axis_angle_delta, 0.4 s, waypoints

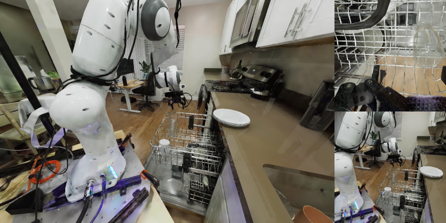R 577 187 -31, 11 -16 -98, -61 77 -19, 83. Camera 28 -415 357, 52 72 -45, 81 -59 0

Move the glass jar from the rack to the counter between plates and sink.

position: -1.4 5.0 -7.6; rotation: 0.86 0.50 0.09 10.1; gripper: 8.4
